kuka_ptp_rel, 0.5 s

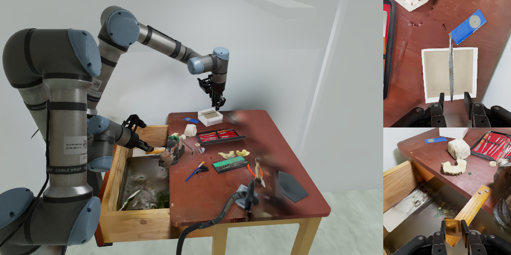R joints -7 -122 -137 25 62 32, 324 178 27, 53 47 -71, 66 -75 0, 27. L joints -72 -123 -87 -57 100 180, 676 436 80, 0 17 -98, -32 93 16, 35. Camera 386 -820 742, 11 84 -53, 99 -12 1

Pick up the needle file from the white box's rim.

R: GRIP(0.3)
L: PTP_REL {A1 0.23, A2 -0.29, A3 -0.31, A4 0.36, A5 -0.42, A6 -0.35}
L: GRIP(23.3)
